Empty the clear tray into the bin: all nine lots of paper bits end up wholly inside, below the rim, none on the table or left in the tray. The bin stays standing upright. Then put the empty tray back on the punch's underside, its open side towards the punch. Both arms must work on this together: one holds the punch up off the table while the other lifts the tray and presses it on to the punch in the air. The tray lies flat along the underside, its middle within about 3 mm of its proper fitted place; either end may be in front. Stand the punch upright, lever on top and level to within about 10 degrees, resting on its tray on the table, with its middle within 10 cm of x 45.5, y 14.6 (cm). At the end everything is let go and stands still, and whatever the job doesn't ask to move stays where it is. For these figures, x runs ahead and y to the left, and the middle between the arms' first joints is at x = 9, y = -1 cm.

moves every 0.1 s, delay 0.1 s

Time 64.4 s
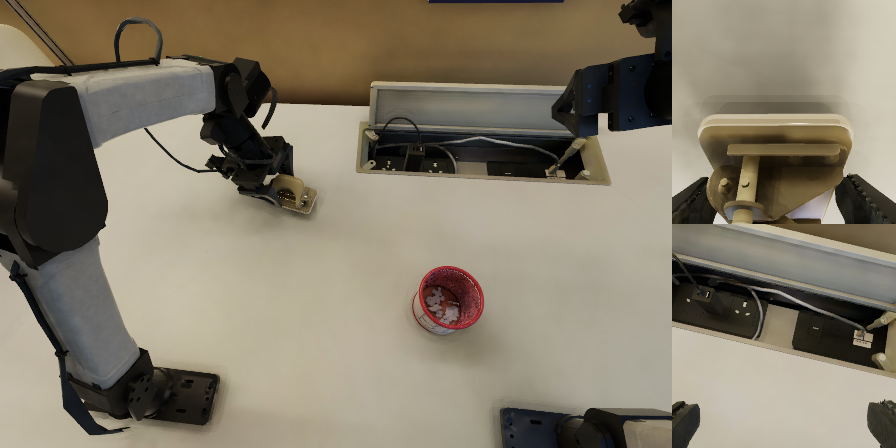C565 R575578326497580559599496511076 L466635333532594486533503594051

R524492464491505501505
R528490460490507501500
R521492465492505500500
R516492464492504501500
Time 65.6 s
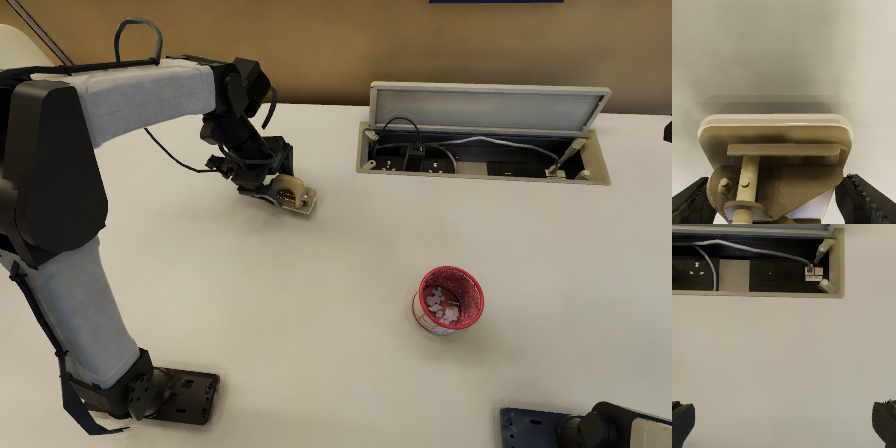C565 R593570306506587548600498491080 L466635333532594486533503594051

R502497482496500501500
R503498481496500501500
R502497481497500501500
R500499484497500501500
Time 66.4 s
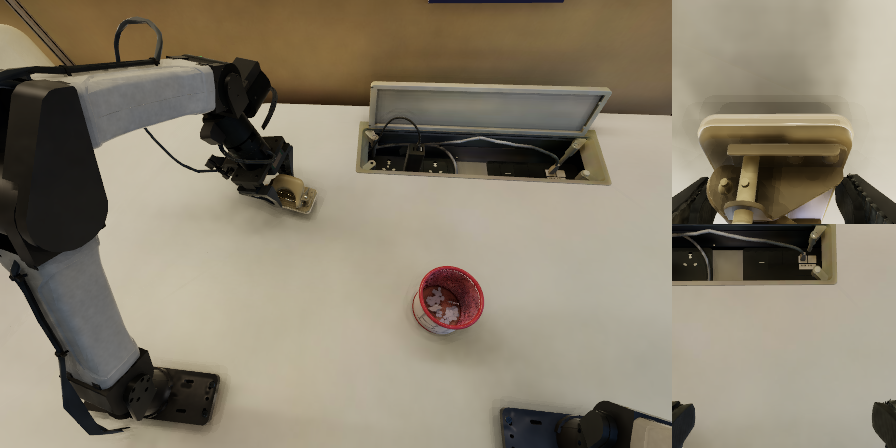C565 R595569302508588546599498488080 L466635333532594486533503594051

R498501491
R498501492
R498502494
R498502497
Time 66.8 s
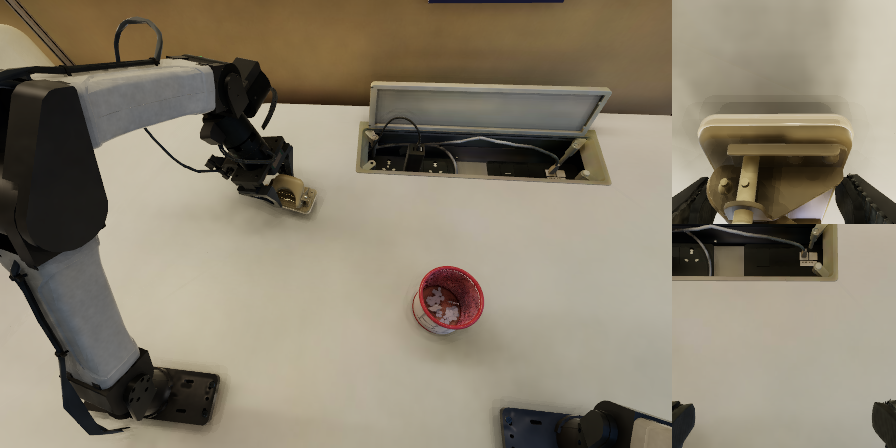C565 R595568301507589546599498490080 L466635333532594486533503594051

R499502499
hold
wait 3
L500503500
L500506500
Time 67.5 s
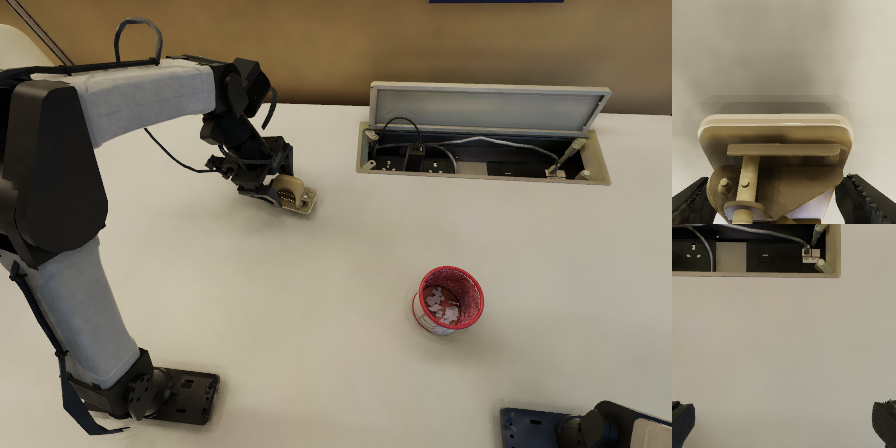C565 R594569300506589545600498490080 L466635333532594486533503594051

L500507500
L500510500
L500512500
L500511500
L500511500
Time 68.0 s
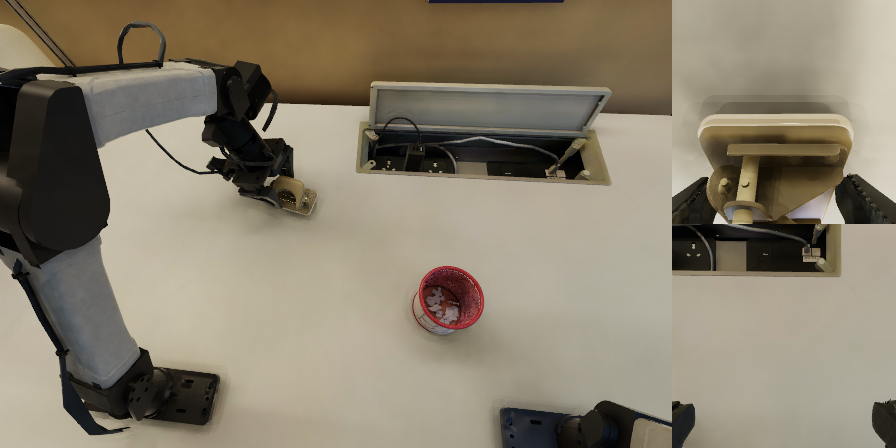C565 R594569300506589545600498490080 L466636333532594485533503594051

L500511501
L500511500
L500512500
L500514500
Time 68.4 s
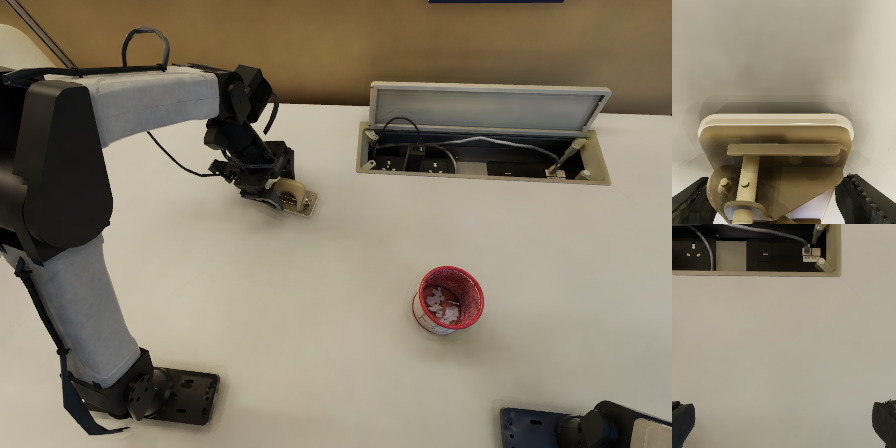C565 R594569300506589545600498490080 L466638333533593486533503594051

L499514500
L498517499
L500500500500500500490
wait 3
L500501500500500500516
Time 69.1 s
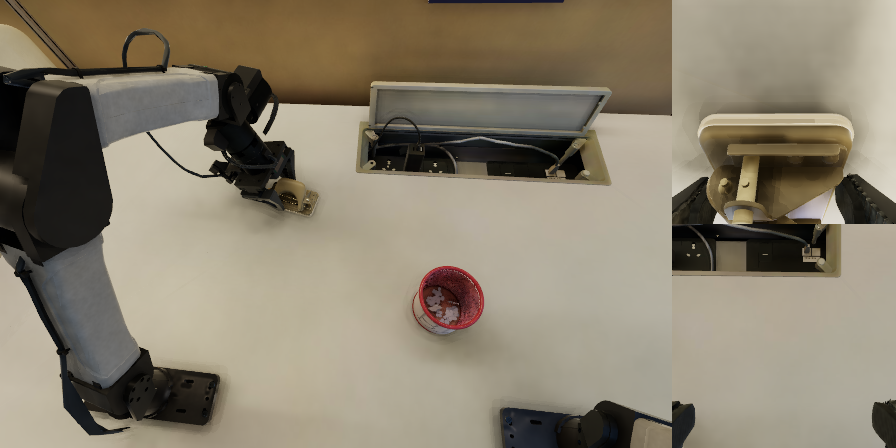C565 R594569300506589545600498490080 L466638333534593486533502594051

L500501500500500500516
L500501500500500500514
hold
hold
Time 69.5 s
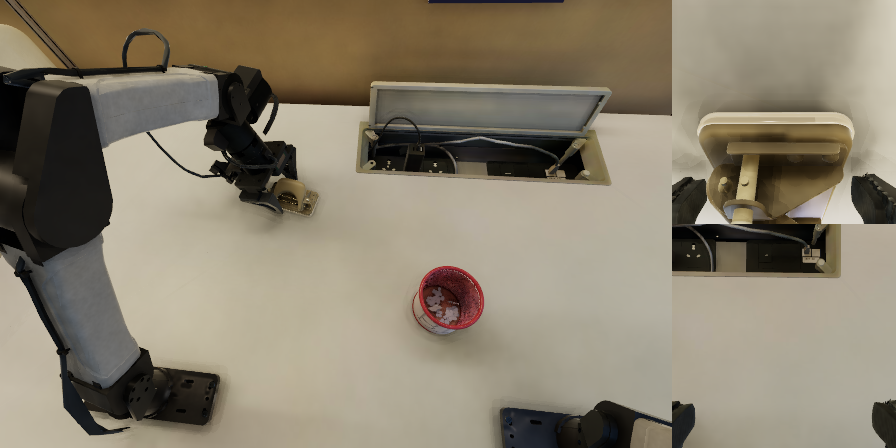C565 R594569300506589545600498490080 L467638333534593486533502594066

hold
L499500500500500500506
L499499501500500500506
L496491502500500500506
L493482503
L489469505
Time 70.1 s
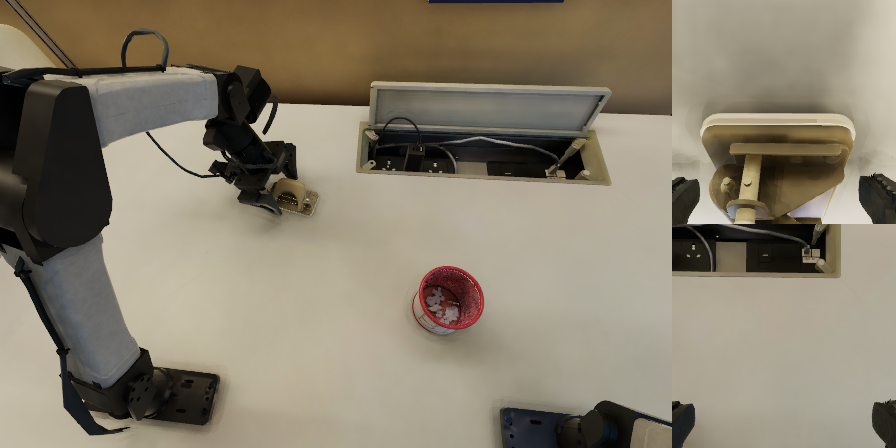C565 R594569300506589545600498490080 L466638333534593485532503595073

L487458506
L486453505
L486451502
L491462497
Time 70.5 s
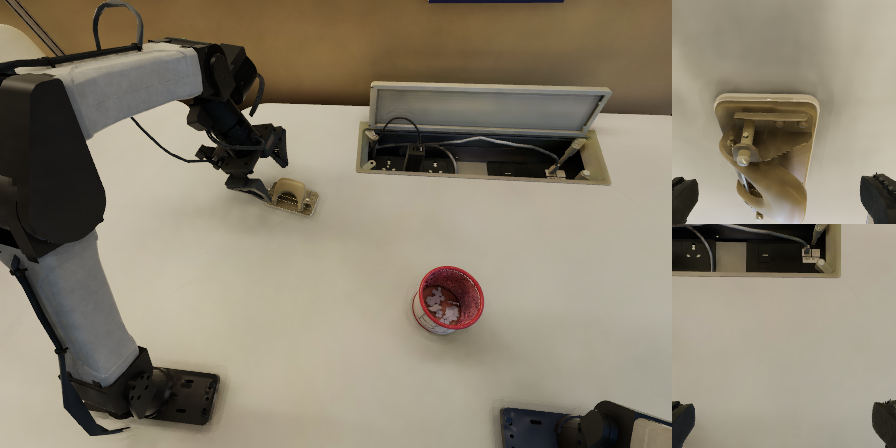C565 R594569300506589545600498490080 L462629337534593485531504595074

L495473494
L498482494
L499486496
L500486499503501500500
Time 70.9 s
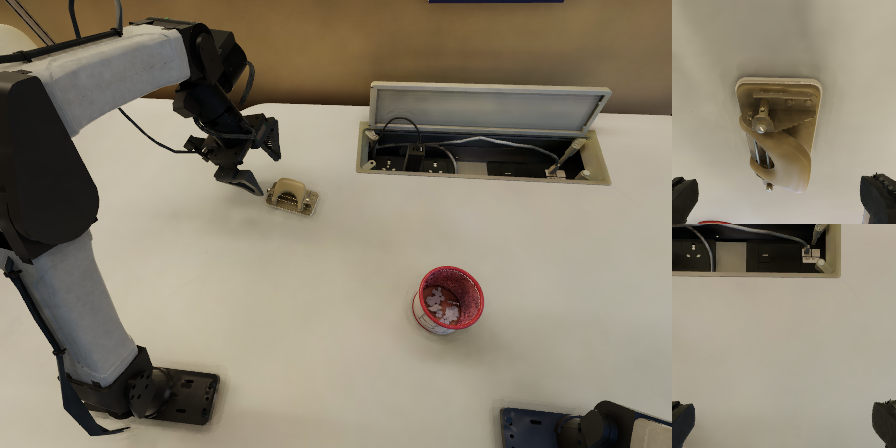C565 R594569300506589545600498490080 L460625336534593483532505595074

L500486500504501500500
L501487501504501500500
L501490501503501500500
L501496501
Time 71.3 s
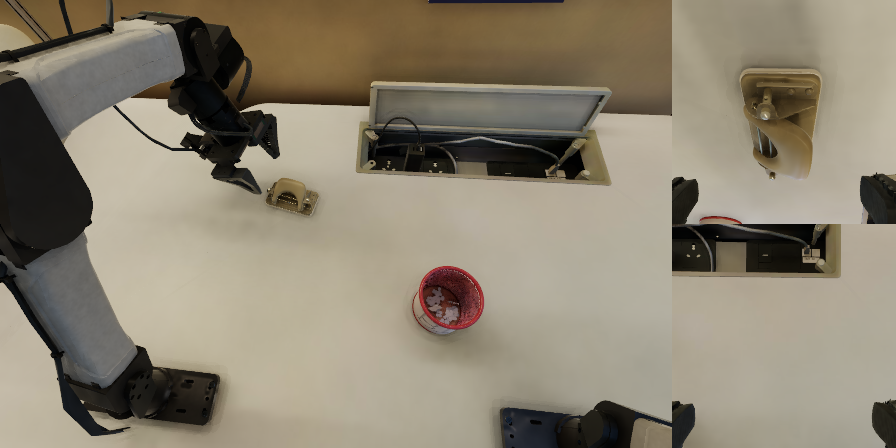C565 R594569300506589545600498490080 L460621336534593485532503595074

hold
L500502500
L499502500
L499502500
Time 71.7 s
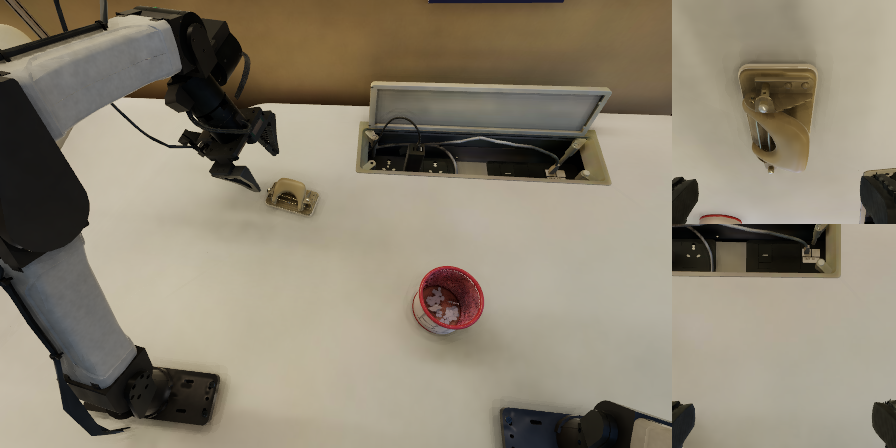C565 R594569300506589545600498490080 L460620336534593486532502595074

L500502500
hold
hold
hold
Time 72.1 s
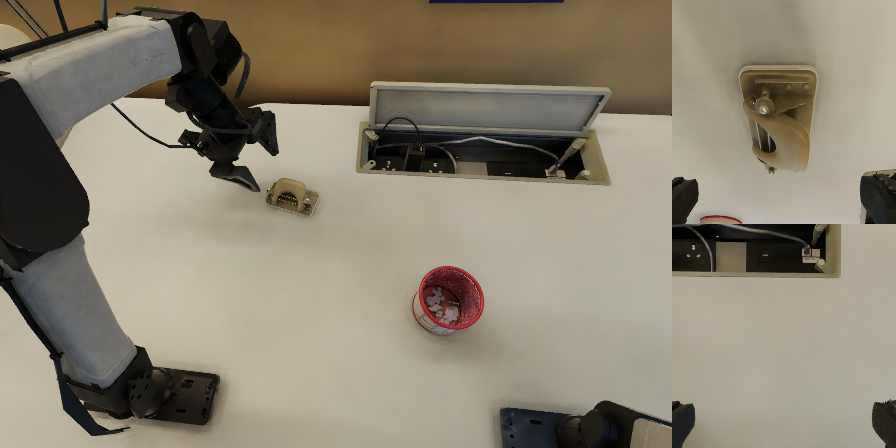C565 R594569300506589545600498490080 L460621336534593486532502595074

hold
hold
hold
hold
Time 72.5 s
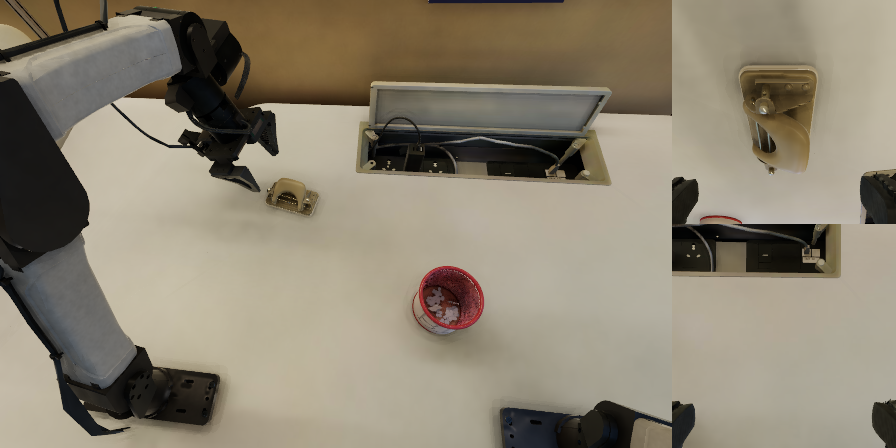C565 R594569300506589545600498490080 L460621336534593486532502595074

hold
hold
hold
hold
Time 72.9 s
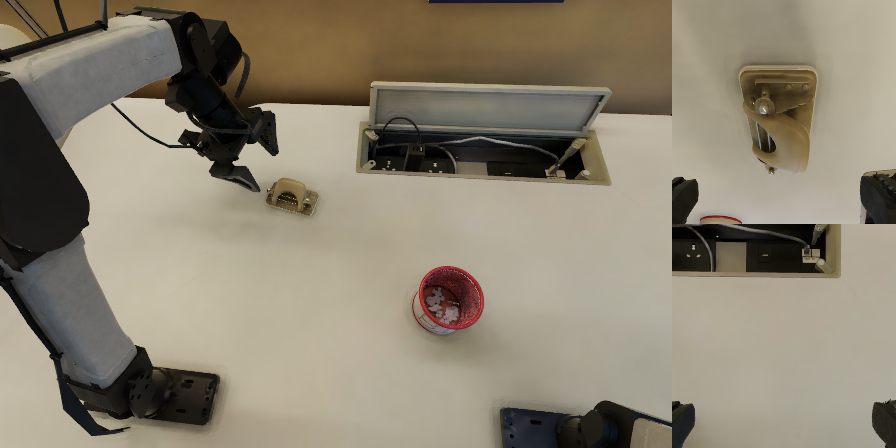C565 R594569300506589545600498490080 L460621336534593486532502595074

done
